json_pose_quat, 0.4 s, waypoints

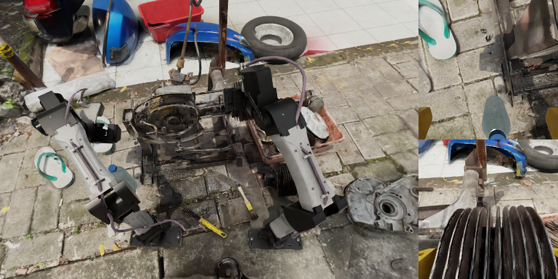R 363 -88 428, 84 13 -52, 16 -99 1, 83. L 276 395 310, 47 0 -88, 0 -100 0, 94. Camera -145 -4 939, 54 3 -84, 3 -100 -2
{"right": {"position": [0.363, -0.088, 0.428], "rotation": [0.037, -0.869, -0.071, -0.489], "gripper": 0.083}, "left": {"position": [0.276, 0.395, 0.310], "rotation": [0.002, -0.971, 0.001, -0.241], "gripper": 0.094}}

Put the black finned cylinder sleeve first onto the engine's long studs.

{"right": {"position": [0.365, -0.071, 0.417], "rotation": [0.057, -0.875, -0.096, -0.472], "gripper": 0.042}, "left": {"position": [0.276, 0.395, 0.311], "rotation": [0.002, -0.970, 0.001, -0.241]}}
